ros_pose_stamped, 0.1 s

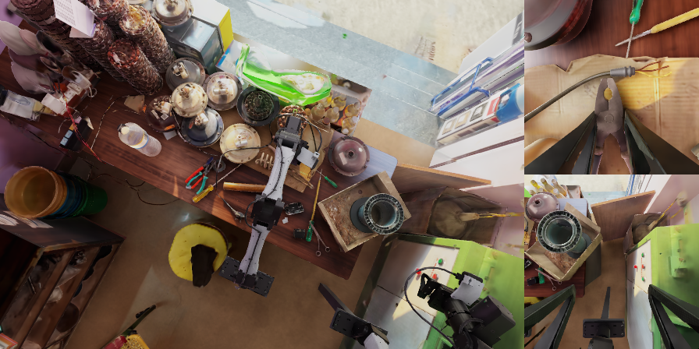R 275 -283 303, 48 0 -88, 0 -100 0, 98. L 535 232 26, 14 -43 -89, -98 7 -18, 37. Camera 234 277 1196, 14 6 -99, 41 -91 0
right_pose: {position: {x: 0.2755, y: -0.2829, z: 0.3027}, orientation: {x: -0.968, y: 0.000, z: -0.250, w: 0.001}}
right_gripper: {position: 0.0981}
left_pose: {position: {x: 0.5350, y: 0.2323, z: 0.0259}, orientation: {x: 0.651, y: -0.723, z: 0.210, w: 0.096}}
left_gripper: {position: 0.0371}

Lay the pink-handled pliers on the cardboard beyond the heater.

right_pose: {position: {x: 0.2755, y: -0.2829, z: 0.3030}, orientation: {x: -0.968, y: 0.000, z: -0.250, w: 0.001}}
right_gripper: {position: 0.0982}
left_pose: {position: {x: 0.5324, y: 0.2311, z: 0.0149}, orientation: {x: 0.649, y: -0.726, z: 0.205, w: 0.097}}
left_gripper: {position: 0.0000}
